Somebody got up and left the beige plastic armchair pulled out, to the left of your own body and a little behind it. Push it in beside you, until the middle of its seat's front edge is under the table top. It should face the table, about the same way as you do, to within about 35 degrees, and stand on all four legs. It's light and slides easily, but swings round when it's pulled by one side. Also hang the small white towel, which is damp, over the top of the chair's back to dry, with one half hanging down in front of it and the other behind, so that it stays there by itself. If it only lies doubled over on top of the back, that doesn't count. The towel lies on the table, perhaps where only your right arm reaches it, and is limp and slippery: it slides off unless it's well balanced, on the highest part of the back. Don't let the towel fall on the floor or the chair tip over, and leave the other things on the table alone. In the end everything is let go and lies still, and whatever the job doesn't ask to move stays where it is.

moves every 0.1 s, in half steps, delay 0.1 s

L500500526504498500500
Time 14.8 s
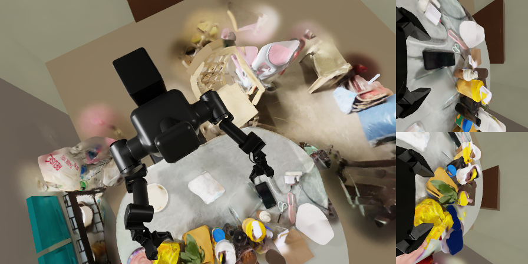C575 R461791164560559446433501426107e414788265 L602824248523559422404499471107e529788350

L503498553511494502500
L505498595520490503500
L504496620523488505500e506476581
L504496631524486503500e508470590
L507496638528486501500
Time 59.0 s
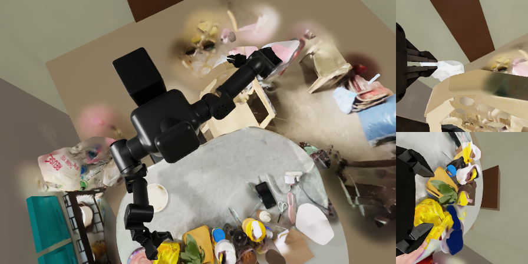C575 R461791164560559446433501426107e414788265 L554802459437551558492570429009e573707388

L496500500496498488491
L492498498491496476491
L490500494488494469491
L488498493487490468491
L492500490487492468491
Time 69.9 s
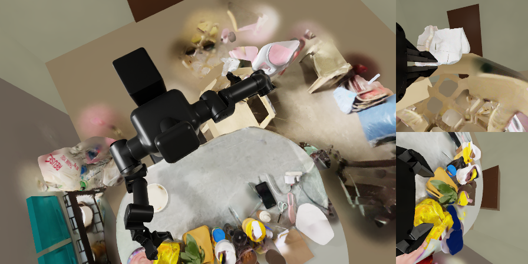C575 R461791164560559446433501426107e414788265 L555825444453526584500595470009e581727375

L484432511487498494491
L480434518485498493491
L473434525485496493491
L468436532486496496491
L465440535486496496491e494436494
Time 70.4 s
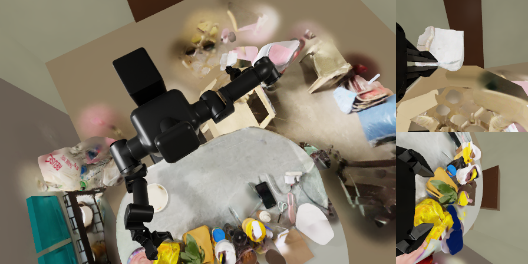C575 R461791164560559446433501426107e414788265 L550810448453542578506589456009e581706378

L463446534485496493491e494442491
L471456532484496492491
L477468526478494489491
L479476522477494488491
L475476525477494488491
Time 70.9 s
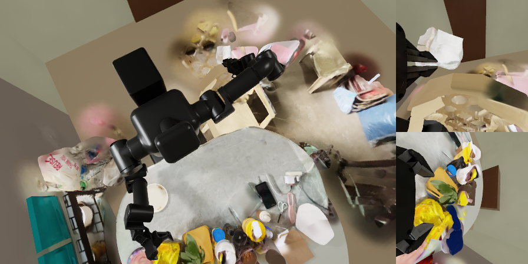C575 R461791164560559446433501426107e414788265 L545803454455562565517577438009e578695378

L476480523480494490491
L481480523485496491491
L487488518486498492491
L489488514488496493491
L493492512491498495491
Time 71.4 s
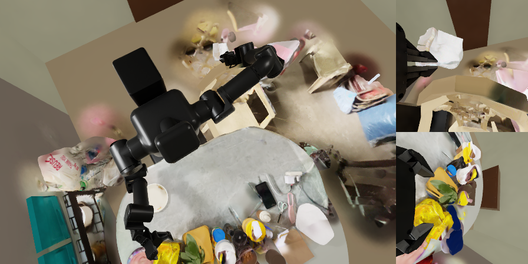C575 R461791164560559446433501426107e414788265 L541801457459575552525564427009e577691378

L493492512495498497491
L497496505
L498496503
L497498501
hold
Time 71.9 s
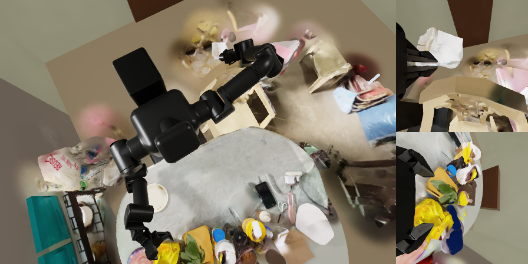C575 R461791164560559446433501426107e414788265 L540800458460578548528561425009e576690379

hold
L500500500493500496491
L501500498486498492491
L499496502478496486491
L499496502471496482491
L497494505471494482491
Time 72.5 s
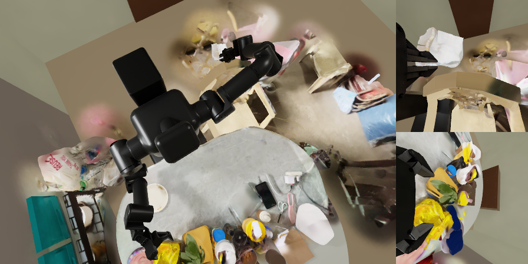C575 R461791164560559446433501426107e414788265 L540800457468589533535543417009e575691381

L496498502471494482491
L496498502471496482491
L494500501471496482491
L494500501471496482491
L496502500468496483491
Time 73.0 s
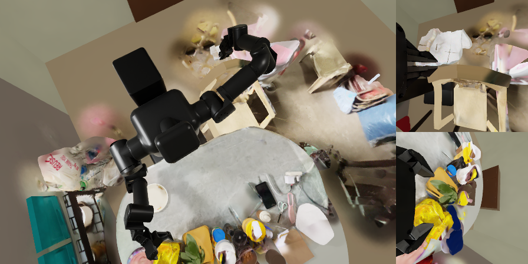C575 R461791164560559446433501426107e414788265 L540799456484599504544511411009e569695388

L498504499468496483491
L500508496469496481491
L501508494472494481491e396472566
L508506498476492478491
L511508497482496484491
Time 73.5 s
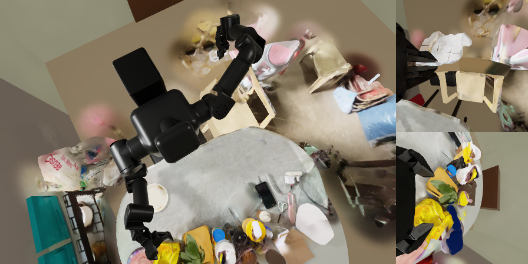C575 R461791164560559446433501426107e414788265 L539798456497598480547484413009e556695398

L506508499487498490491
L504504498494498494491
Le484496507
Le489496503
hold
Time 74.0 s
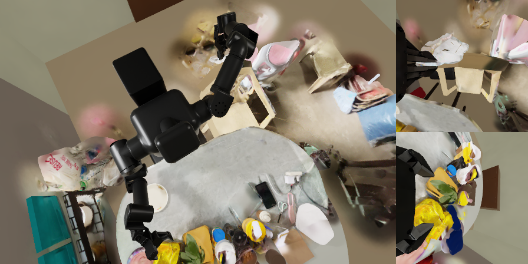C575 R461791164560559446433501426107e414788265 L540799455503596472547474415009e548696403

hold
hold
hold
hold
hold
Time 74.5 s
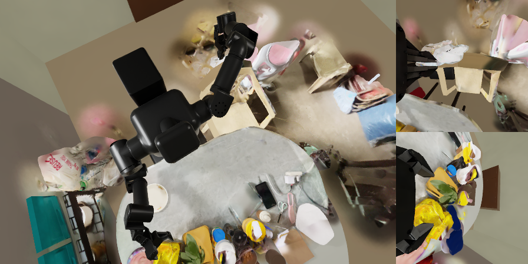C575 R461791164560559446433501426107e414788265 L540799455503596472547474415009e548696403

hold
hold
hold
hold
hold
